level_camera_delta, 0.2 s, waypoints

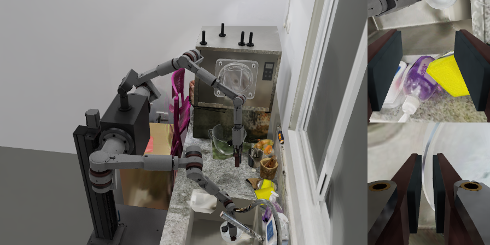R 267 1576 1195, 14 97 19, -5 -18 98, 8. L 277 1162 1335, 5 95 -31, 36 28 89, 38. Base. Head 3 41. Camera 1631, 0 56 83, 100 0 0

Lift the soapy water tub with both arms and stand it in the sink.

R499502500500500500492 L500500500500500500501 B500500500
